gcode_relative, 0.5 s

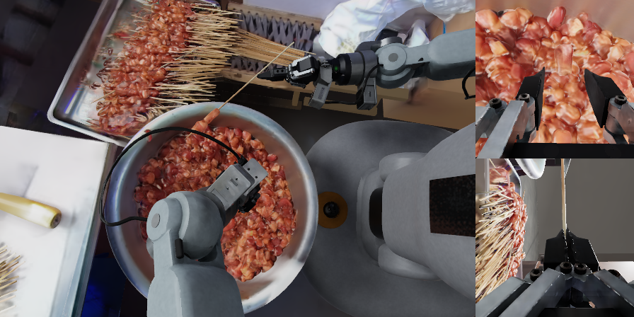R 328 -266 447, 98 18 0, 0 0 100, 2. L 324 -44 384, -31 -36 -88, -75 66 0, 35. Camera 350 40 1076, 2 -18 -98, -99 -10 0

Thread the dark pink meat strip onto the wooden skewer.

T1 G91 G1 X0.0 Y0.0 Z0.0 A0.0 B0.0 C0.0 S0.0
T2 G91 G1 X-10.4 Y-11.7 Z-25.5 A0.0 B0.0 C-0.4 S35.1
